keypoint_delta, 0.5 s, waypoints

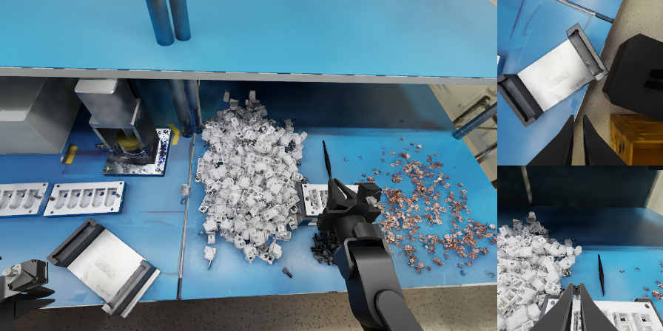R 217 429 215, -4 22 98, 100 -1 4, 7. L -273 420 1, 31 94 14, 41 0 -91, 9. Camera 553, 7 86 51, 100 -8 0

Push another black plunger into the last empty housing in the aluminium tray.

R491508503503500500492501500 L500500500502500496498500504
